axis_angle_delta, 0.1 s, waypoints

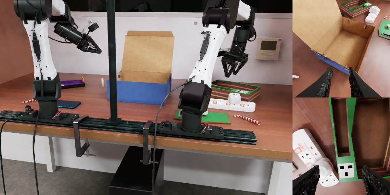R 387 -401 130, 11 12 -99, 83 -56 3, 60. L 308 178 219, 36 -77 -53, -91 -42 0, 24. Camera -749 -257 367, 93 19 -31, 20 -98 1

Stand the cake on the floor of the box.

right position: 1.7 -1.1 -0.9; rotation: 0.23 0.13 0.96 4.6; gripper: 6.0
left position: -0.1 0.0 -0.1; rotation: 0.19 0.61 0.77 0.2; gripper: 2.4
